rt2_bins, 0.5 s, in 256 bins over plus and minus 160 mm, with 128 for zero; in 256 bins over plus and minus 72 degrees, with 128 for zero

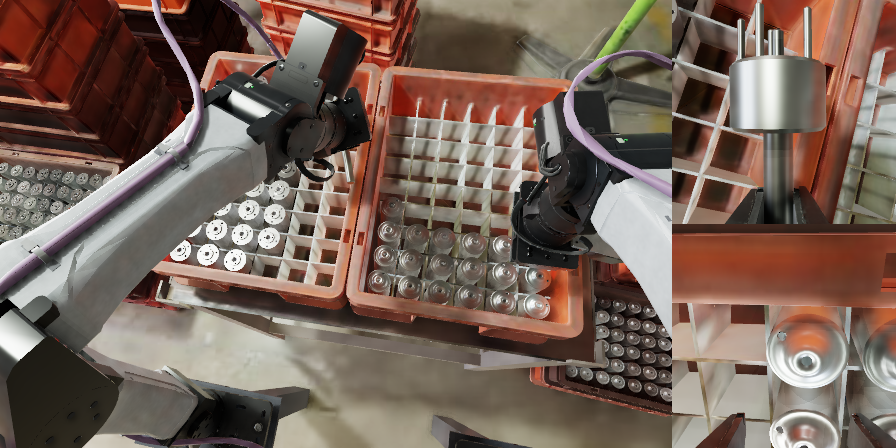R 303 -191 112, 9 -4 -100, -100 0 -9, 40. L 412 82 178, 56 -8 -83, 27 -92 27, 10. Camera 94 -15 666, 33 15 -93, 17 -98 -10

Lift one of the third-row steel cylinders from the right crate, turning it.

0 128 128 125 128 130 128 145 132 48 121 132 127 110 255
